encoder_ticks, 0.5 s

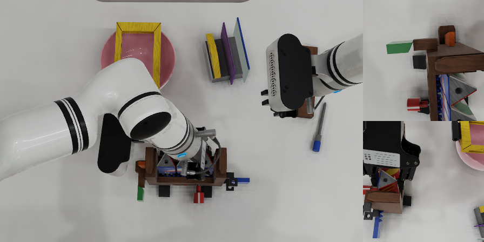R joints 60 81 -136 -55 -81 -64 109, 426 -145 161, 10 33 -94, 99 7 13, 10. L joints -77 -103 149 60 -89 -57 213, 325 -33 115, -2 -28 -96, 100 -8 0, 36. Camera 165 5 950, 27 0 -96, 0 -100 0
2733,2968,501,1419,1122,1321,3289,10,1175,881,3745,2736,1038,1405,4476,36

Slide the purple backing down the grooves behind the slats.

2676,2970,420,1247,915,1543,3897,9,1210,1042,3717,2914,1011,1357,4450,35
